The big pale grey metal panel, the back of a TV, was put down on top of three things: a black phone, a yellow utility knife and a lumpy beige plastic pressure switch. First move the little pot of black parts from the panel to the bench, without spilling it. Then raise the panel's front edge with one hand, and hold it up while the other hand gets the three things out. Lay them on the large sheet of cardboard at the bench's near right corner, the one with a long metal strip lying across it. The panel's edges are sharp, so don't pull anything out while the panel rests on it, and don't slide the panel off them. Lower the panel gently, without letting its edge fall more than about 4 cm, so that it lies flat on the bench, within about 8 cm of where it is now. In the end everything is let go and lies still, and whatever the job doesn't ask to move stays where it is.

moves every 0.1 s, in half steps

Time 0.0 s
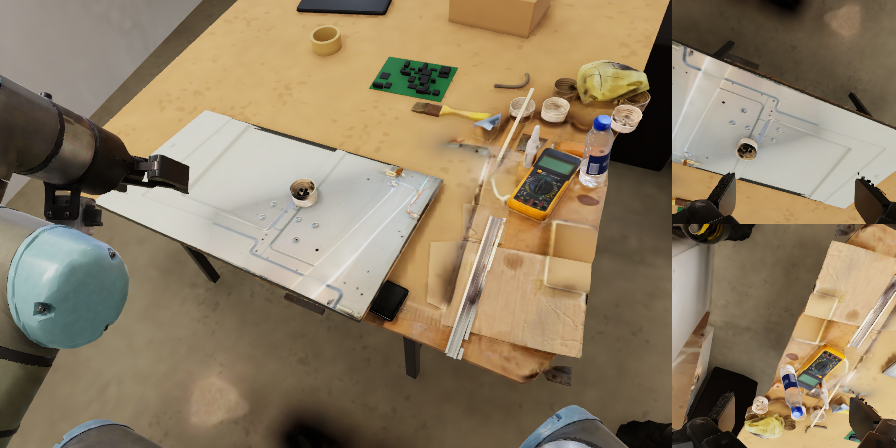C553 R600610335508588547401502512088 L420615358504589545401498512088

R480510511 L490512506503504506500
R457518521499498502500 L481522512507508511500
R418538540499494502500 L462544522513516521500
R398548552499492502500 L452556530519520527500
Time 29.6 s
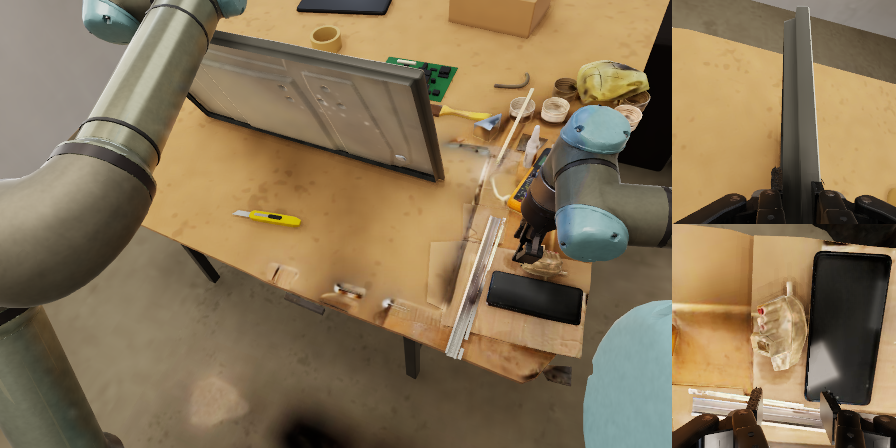C553 R556695367487599505469501405048 L397619464473583548546467583021

R342500524503496499500 L521486535490500506490
R342500528503496499500 L519488532490500506490
R343500531503494499500 L514490524493500505490
R345500535503494499500 L510492518
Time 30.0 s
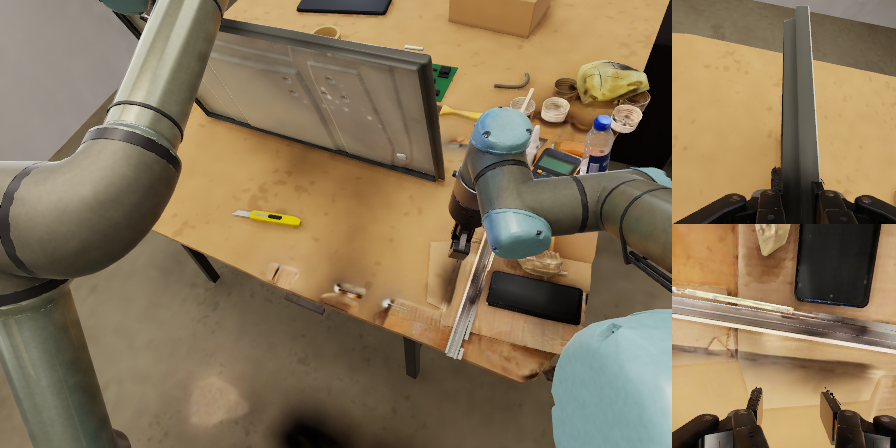C553 R525694372487599507472503404048 L400618470470586542547475585021

R347502540503494499500 L505496507
R347502543 L502496504
R349502548503496499500
R351502549
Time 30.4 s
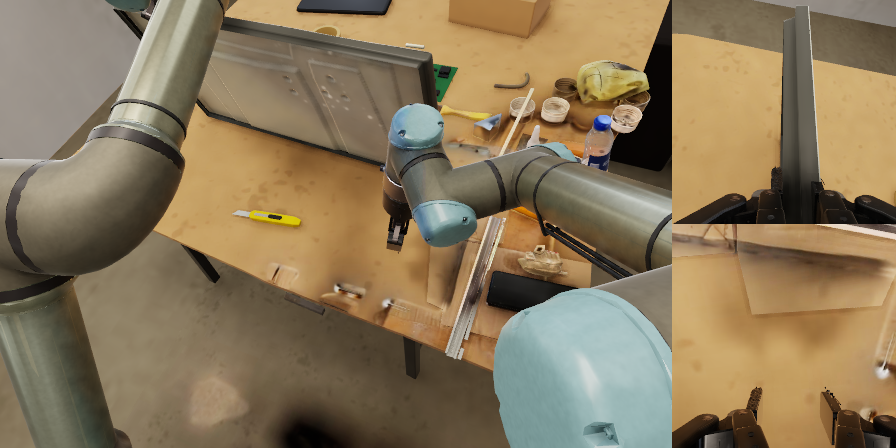C553 R500694379487599508474504404048 L401617471470586542547475585021

R352502555503494499500
R352502559
R354502563503494499500
R356504564503496499500
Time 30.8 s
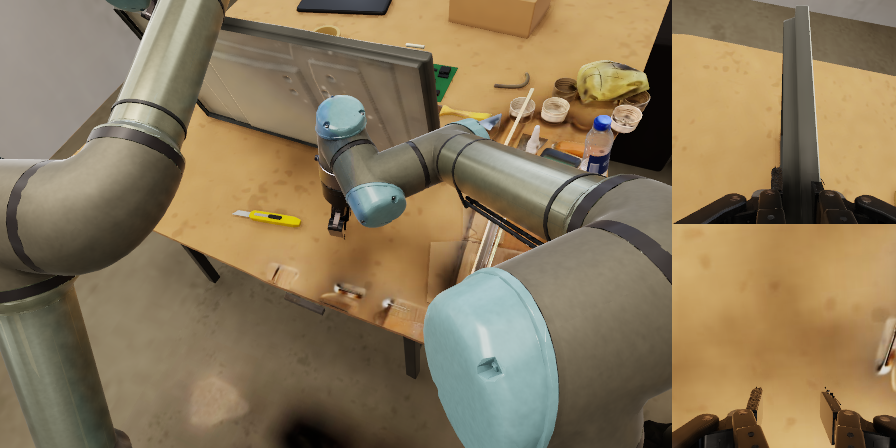C553 R471694391488599510477507403048 L401617471470586542547475585021

R358504565503494499500
R357502567501496498500
R359506566501496498500
R361512563
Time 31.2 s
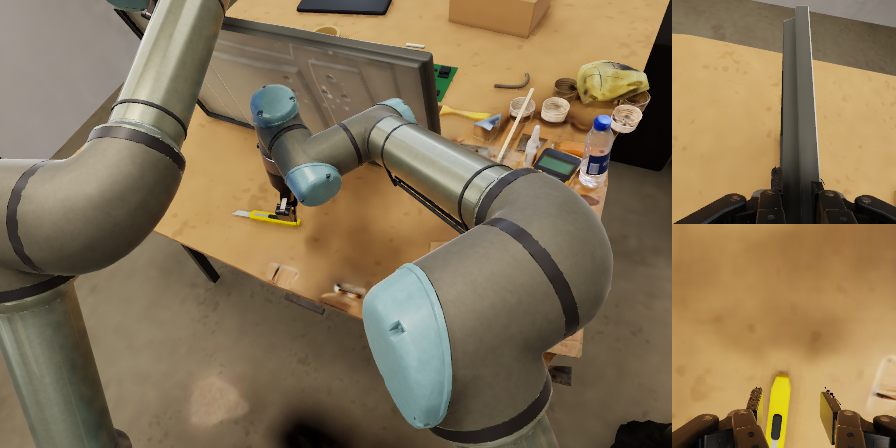C553 R445695403488599511480508402048 L401617471470586542547475585021

R392516550
R418516538
R462512517
R483508506
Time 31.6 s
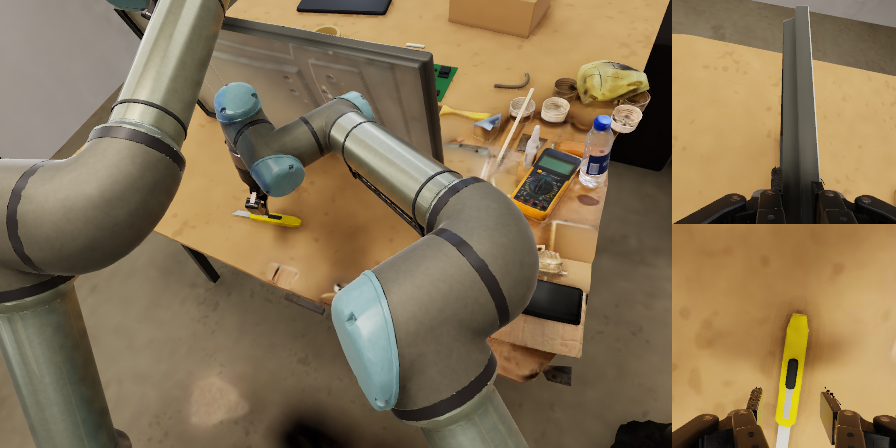C553 R431697410488599511480508402048 L401617471470586542547475585021

R501504498
hold
hold
hold
R501522503500508500500
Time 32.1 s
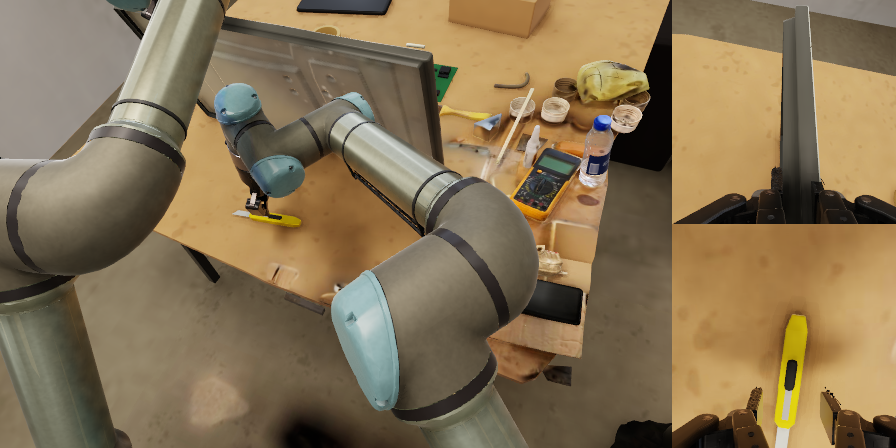C553 R431697410488599511480508402048 L401617471470586542547475584021

R499542506500516500500
R499566506500518500500
R498576503500512500500
R500564500
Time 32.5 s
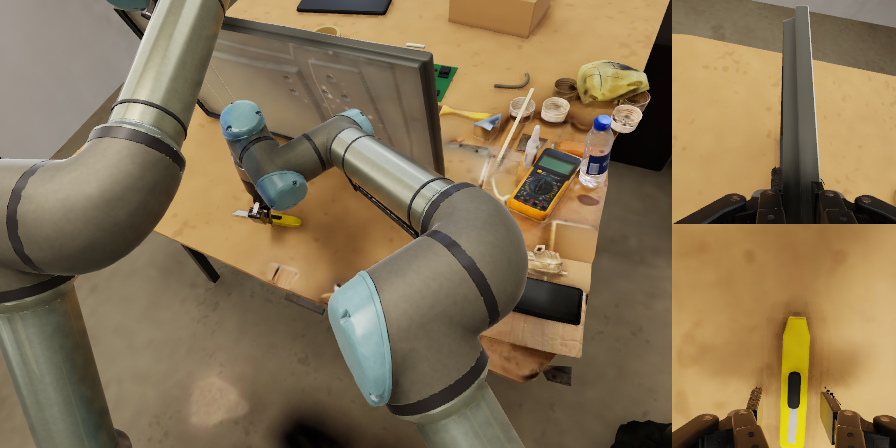C553 R431708411489599512471508405048 L401617471470586542547475584021

R501544498
R499518497500500500460
R499506497500500500460
R498500499500500500460
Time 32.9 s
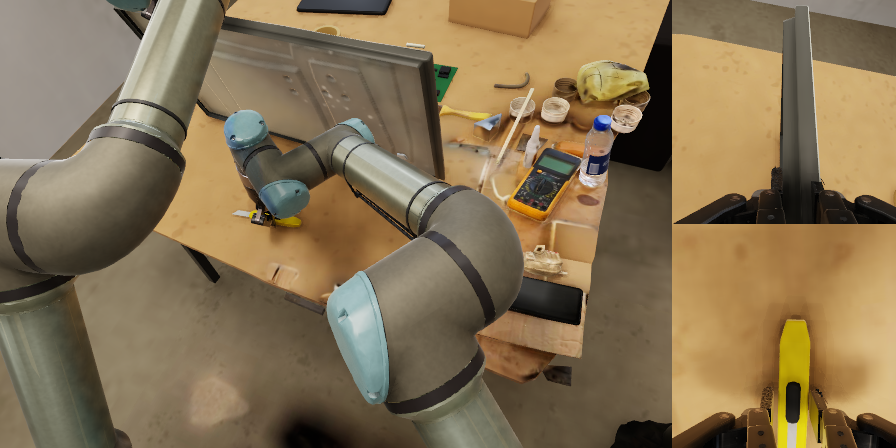C553 R431711411489599512471508405027 L401617471470586542547475584021

R501502498500500500469
R501502498500500500477
R500502500500500500477
R500502500498500499477
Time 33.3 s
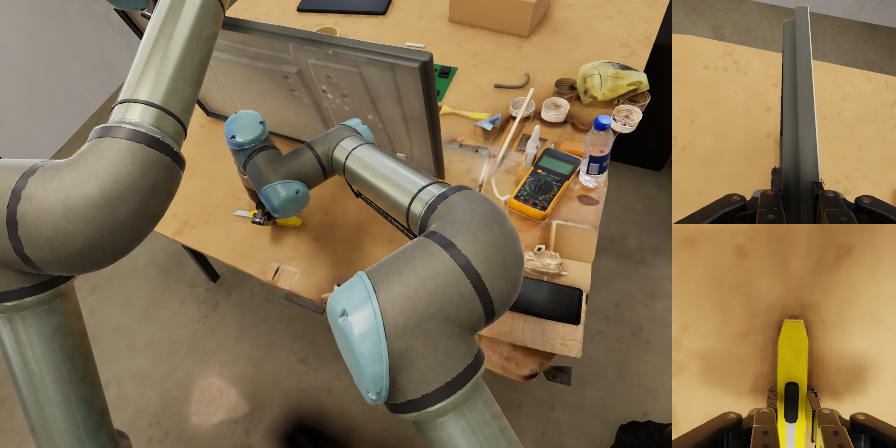C553 R431711411489599512471509405023 L401617471470586542547475584021

hold
hold
hold
R501480498
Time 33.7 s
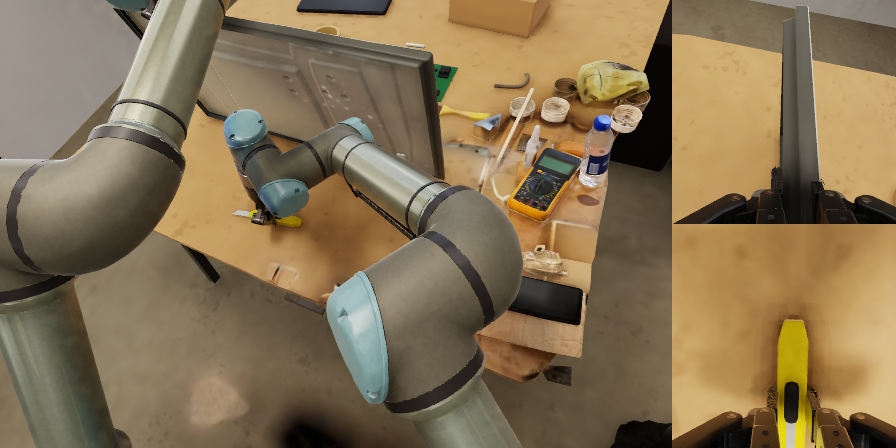C553 R431711411489599512471508405023 L401617471470586542547475584021

R501458498
R525428485
R547414472500502500490
R591442444
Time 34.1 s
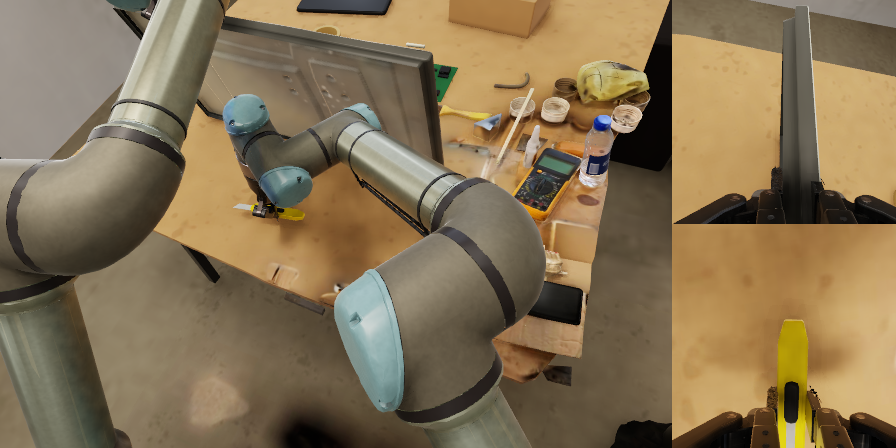C553 R437700407490599511470508405023 L401617471470586542547475584021

R612472431499502502490
R631494419
R629492422498502503490
R630494421
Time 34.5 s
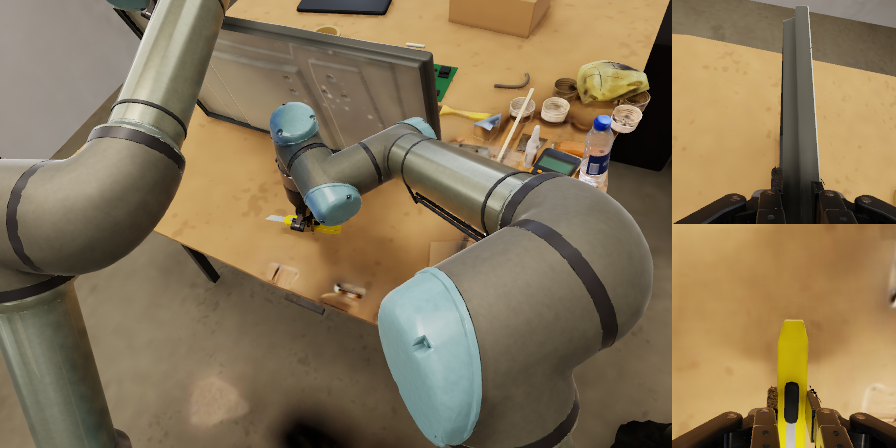C553 R456698395489599510470507405023 L401617471470586542547475584021

R630494421
R628494420497500501490
R627496421
R629496422
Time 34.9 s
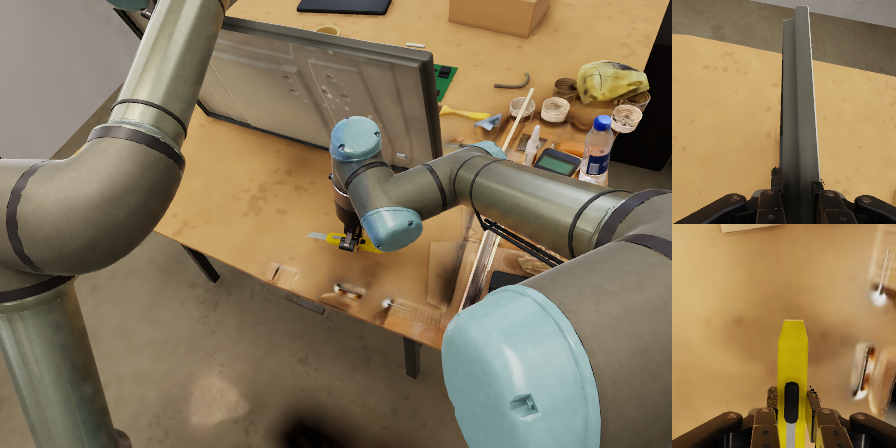C553 R483698379489599508469504405023 L401617471470586542547475584021

R630496421499502502490
R630496421
R628496420
R628496420499500502490
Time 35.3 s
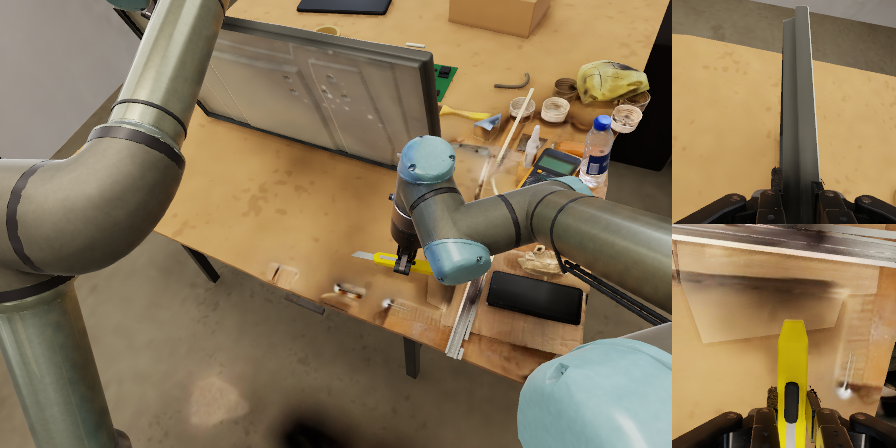C553 R506698364488599508468503405023 L401617471470586542547475584021

R627496421
R630496421497502501490
R631498419
R628498420497502501490
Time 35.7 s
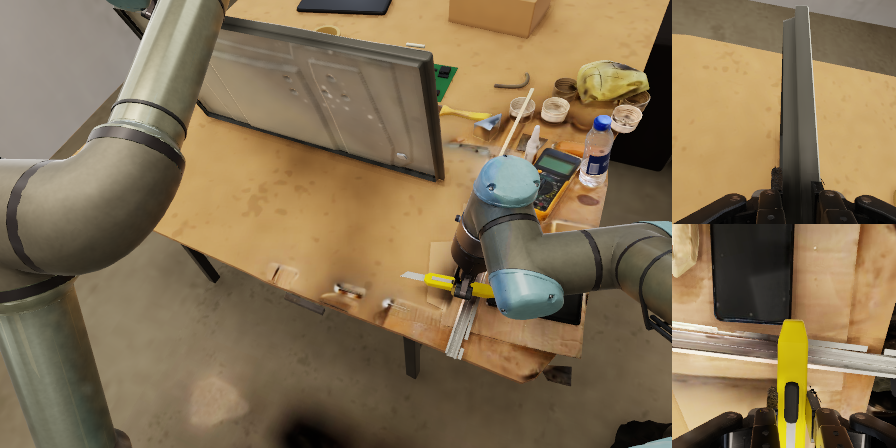C553 R529697350488599506467502406023 L401617471470586542547475584021

R628498420
R628498420497502501490
R628498420
R603518435
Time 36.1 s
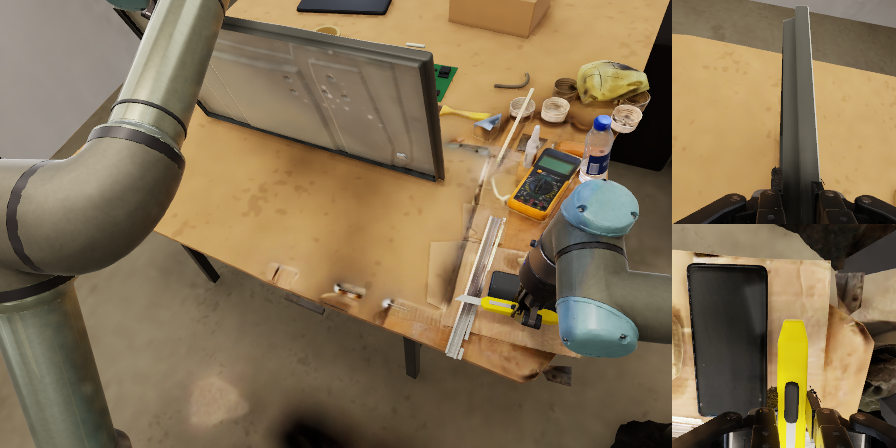C553 R552697336488599505466501406023 L401617471470586542547475584021

R581536448499500502490
R541556473
R521562487
R501550498
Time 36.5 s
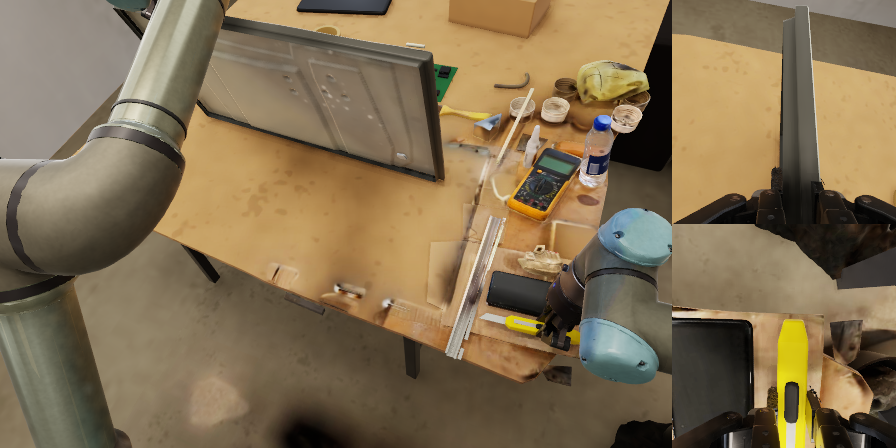C553 R560705331487599504466500406023 L401617471470586542547475584021

R499534497
R498512499500500500514
R498506499500500500513
R498500499500500500513
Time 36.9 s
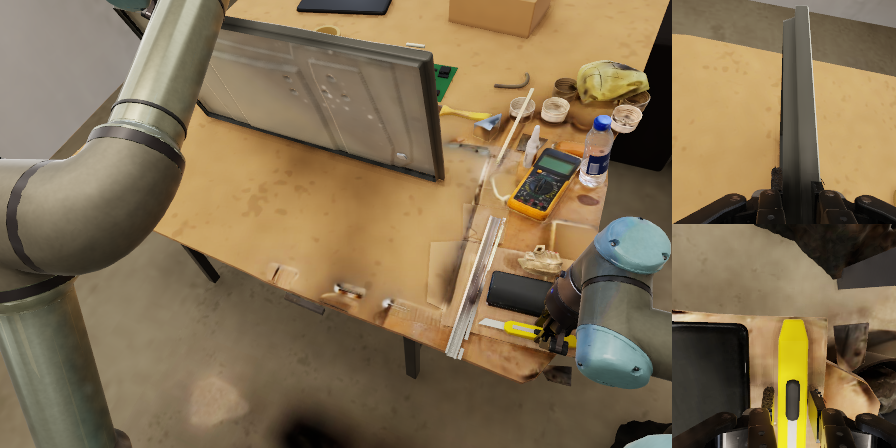C553 R560709331487599504466500406033 L401617471470586542547475584021

R500500500500500500506
hold
hold
R500478500 L495500493
R500456500 L492500486504500498490
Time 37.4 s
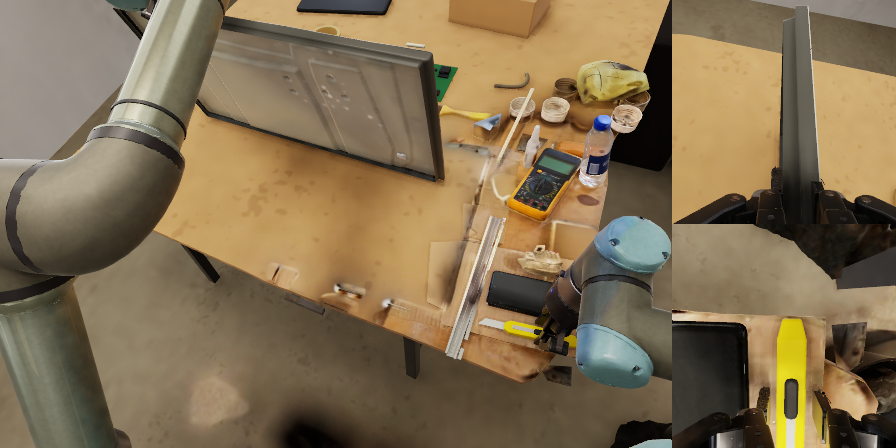C553 R560708330487599504466499406036 L401617471470585542547475584021

R505410499 L481506468509500496490
R511386497 L474510457514500492490
R537374489502500501540 L464518435518500490490
R559384482500500500540 L457524426521500487490
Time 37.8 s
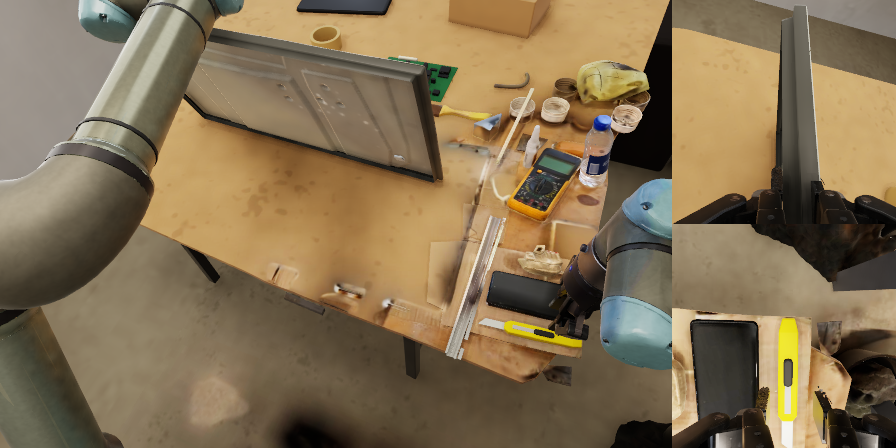C553 R564688329487599504466499406043 L396619462475583550545464582021

R563414479500500500540 L448538407527500486490
R551438484501500498538 L444546402531500483490
R527472490502500501526 L439564390534500481490
R512486495502500501514 L437576389537500480490
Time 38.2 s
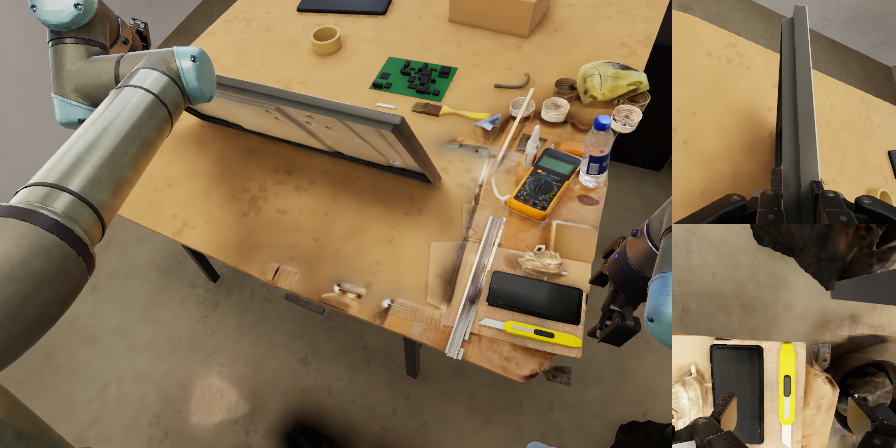C553 R572678326487599504466500406087 L385628444483573566540444573021

L437598386541500478490
L438608387541500478490
L442624394542500476490
L446634399542500476490
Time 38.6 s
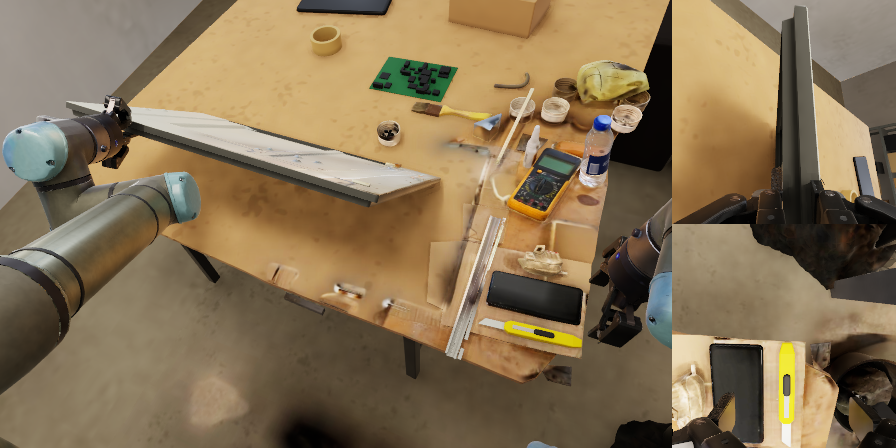C553 R572678326487599505466500406088 L374646424492555583531422554021

L450648411542500476490
L456654416540500475490
L463656432537500476490
L470656441536500477490
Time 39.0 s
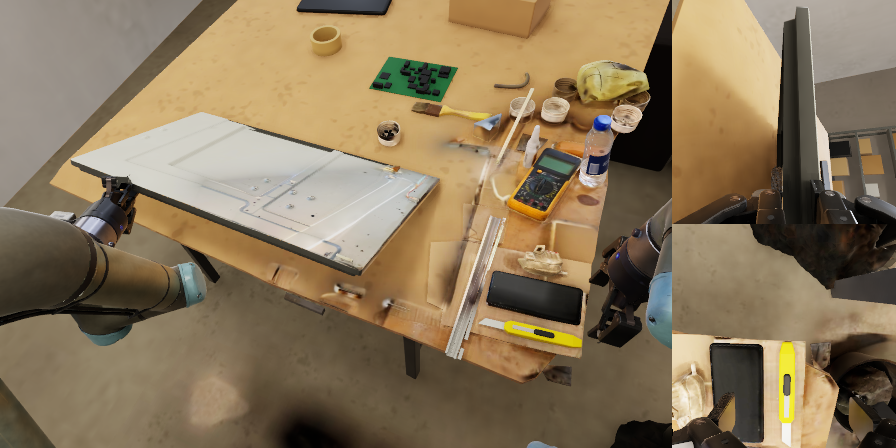C553 R572678326487599505466500406088 L366672411499531595518407531021

L477648456533500480490
L483642462532502481490
L489626475527502481490
L493616480525502485490
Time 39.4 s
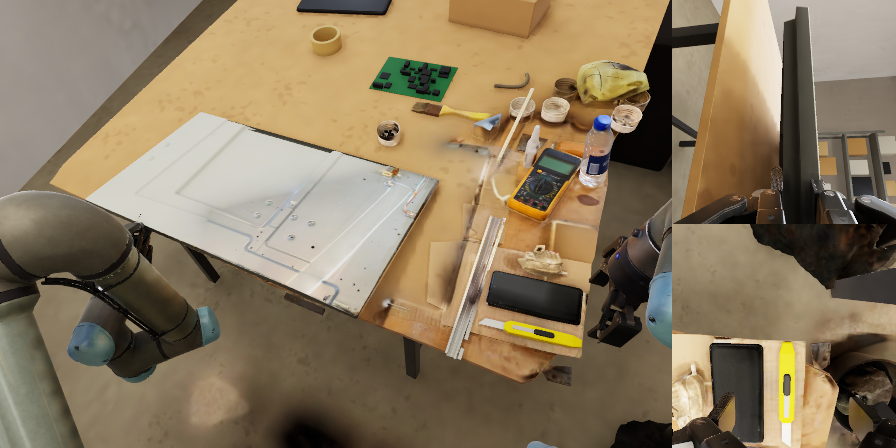C553 R572678326487599505466500406088 L363695405502511599507401511021

L497594489520500486490
L498582492516500489490
L501556494510500492490
L500540496506500494490
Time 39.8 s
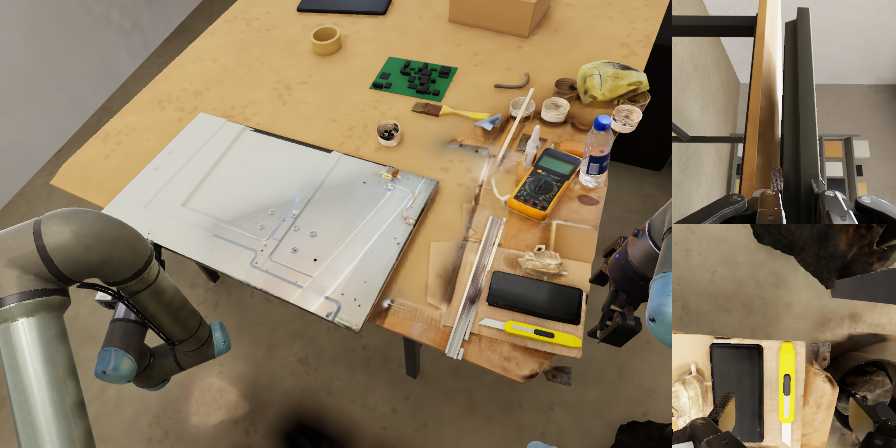C553 R572678326487599505466500406088 L363707404502501600501400501021

L502520497
L501512498
L502508497
L502508497
L502508497
L501506498
L501506498
L501506498
L501506498
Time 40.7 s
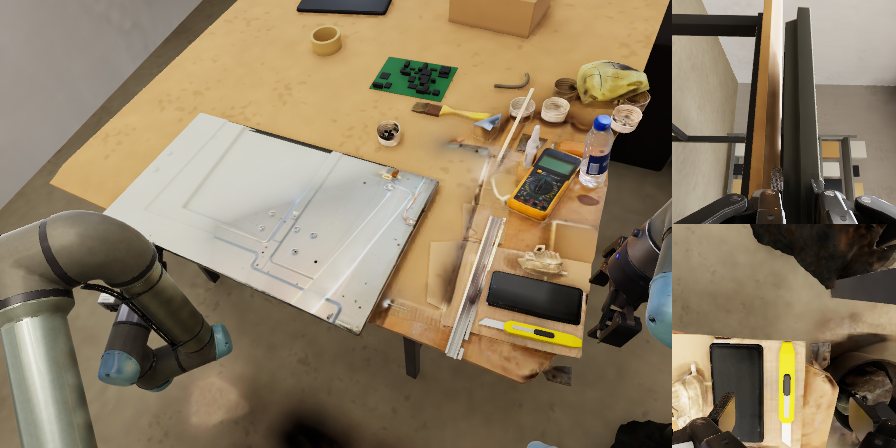C553 R572678326487599505466500406088 L363709403502500600500400500021

L501508498498500499514
L501508498498500499509
L501510498500500500523
L501510498500500500516
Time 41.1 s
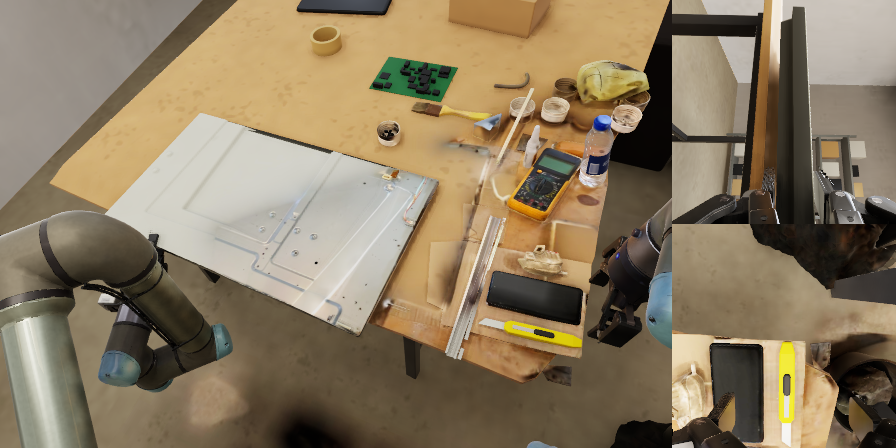C553 R572678326486599505466500406088 L363709403502500600500400500032

L501512498497500501522
L501510498497500501511
L500508484497500501540
L500506468498500499534
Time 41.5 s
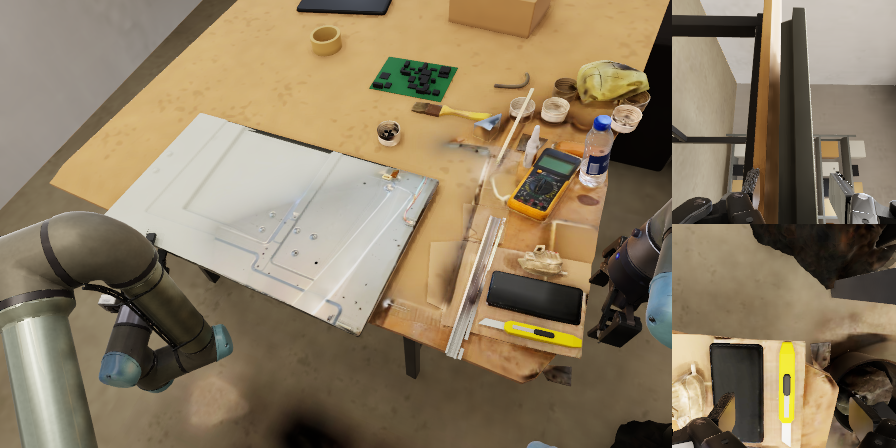C553 R572678326486599505466500406088 L362709402502500600501400500062

L500508440497500498532
L500506426498500499519
L499506430498500499505
L501506443
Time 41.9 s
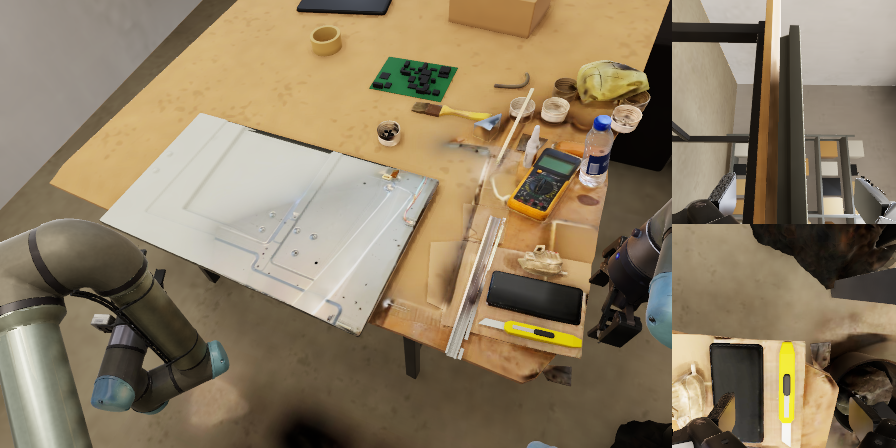C553 R572678326486599505466500406088 L362709392502499600501400499087

L501508470
L500508484
L501508498
L501508498
L503508499
L501508498
L501508498
L501508498
L503508499
L503508499
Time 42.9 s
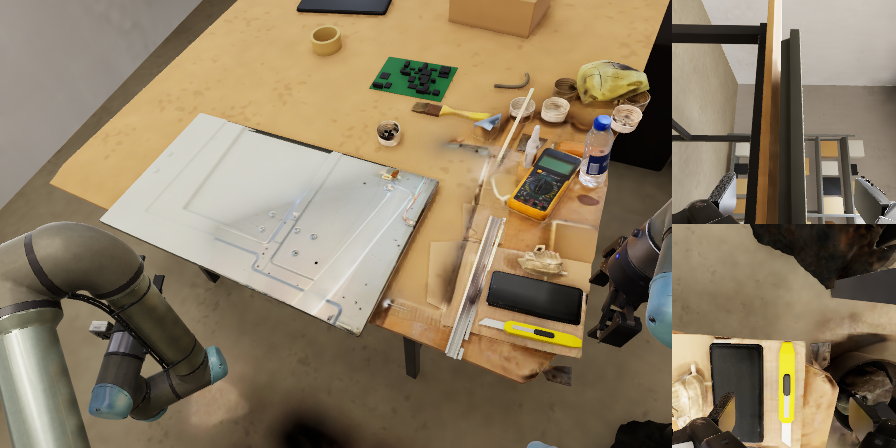C553 R572678326486599505466500406088 L362709388502500600501400500087

L501506498
L501504498
L501504498
L501504498
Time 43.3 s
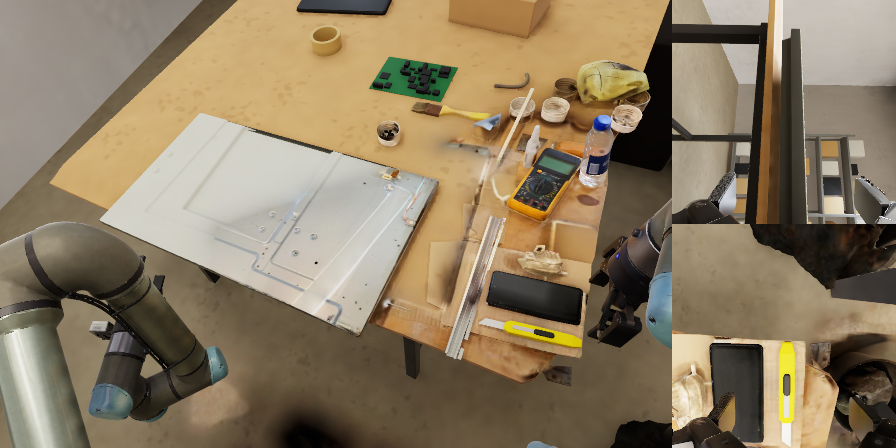C553 R572678326486599505466500406088 L362709388502500600501400500087

L500504500
L500504500
hold
hold
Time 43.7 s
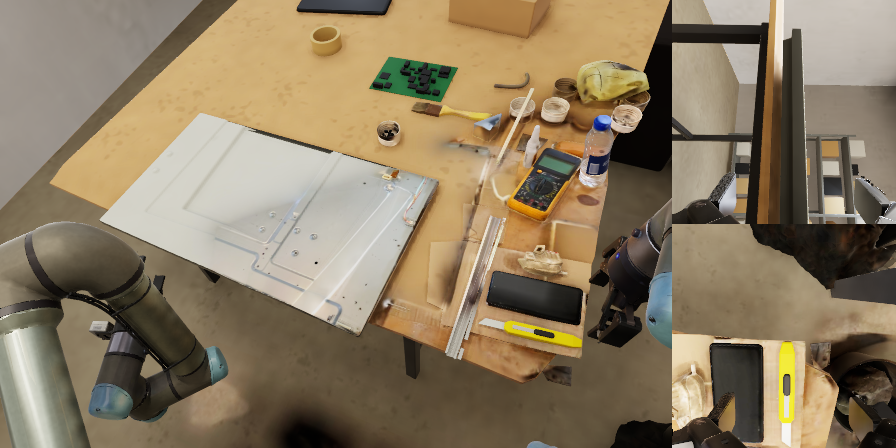C553 R572678326486599505466500406088 L362709388502500600500400500087

hold
hold
hold
hold
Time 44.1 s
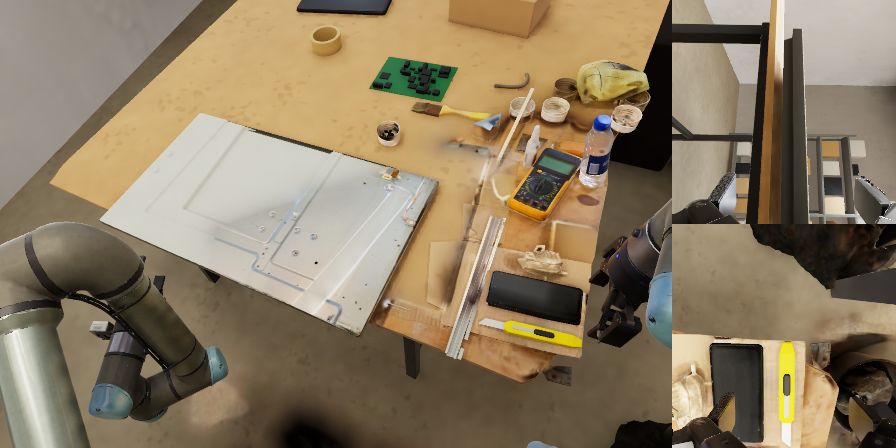C553 R572678326486599505466500406088 L362709388502500600500400500087

done
